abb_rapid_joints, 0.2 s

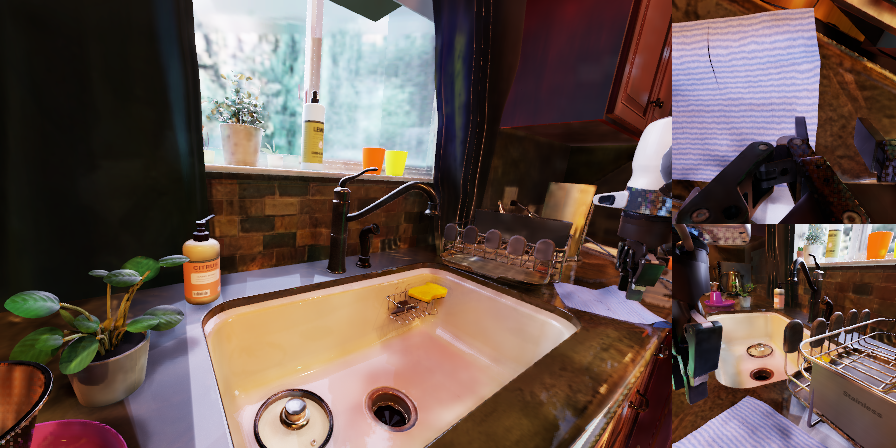R joints -15 -37 -35 -172 -39 139 -43, 219 -219 71, -1 -10 -99, -44 89 -9, 40. Camera 119 609 281, 82 -54 -20, -54 -84 7
MoveAbsJ [-15.5,-36.8,-35.3,-172.3,-38.8,138.9,-42.9], vmax, fine, tool0;
g_MoveTo 40.5;

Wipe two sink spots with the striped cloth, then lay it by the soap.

MoveAbsJ [-15.0,-35.2,-35.5,-172.0,-38.9,140.4,-42.4], vmax, fine, tool0;
g_MoveTo 40.9;
